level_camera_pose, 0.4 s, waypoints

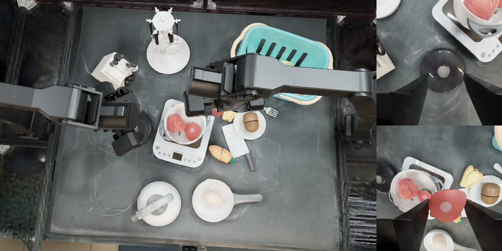R 70 746 205, -17 98 5, 98 16 13, 44. L -167 800 181, 27 95 14, 45 0 -89, 48. Camera 908, 0 98 21, 100 0 0
R518687301483598505598516513044 L458700295527595514545500411048

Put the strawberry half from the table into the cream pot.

R506694301481598506594520473033
